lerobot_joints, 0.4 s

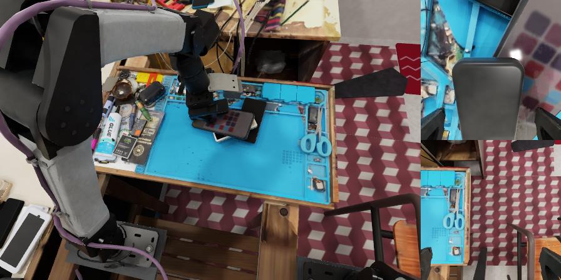R joints -14 75 91 -79 -7 -12, 278 -298 317, 48 0 -88, 0 -100 -1, 90. L joints -17 120 83 -53 13 60, 357 98 37, -6 -22 -97, -97 -21 11, 75. Camera 51 -2 560, 37 14 -92, 17 -98 -8
{"right_j1.pos": -14.0, "right_j2.pos": 74.6, "right_j3.pos": 91.4, "right_j4.pos": -78.6, "right_j5.pos": -6.9, "right_j6.pos": -12.0, "right_grip.pos": 100, "left_j1.pos": -17.2, "left_j2.pos": 120.5, "left_j3.pos": 83.2, "left_j4.pos": -52.7, "left_j5.pos": 13.2, "left_j6.pos": 59.6, "left_grip.pos": 83}

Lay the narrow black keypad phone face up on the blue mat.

{"right_j1.pos": -14.0, "right_j2.pos": 74.6, "right_j3.pos": 91.4, "right_j4.pos": -78.6, "right_j5.pos": -6.9, "right_j6.pos": -12.0, "right_grip.pos": 100, "left_j1.pos": -17.2, "left_j2.pos": 120.5, "left_j3.pos": 83.1, "left_j4.pos": -52.4, "left_j5.pos": 13.2, "left_j6.pos": 59.4, "left_grip.pos": 78}
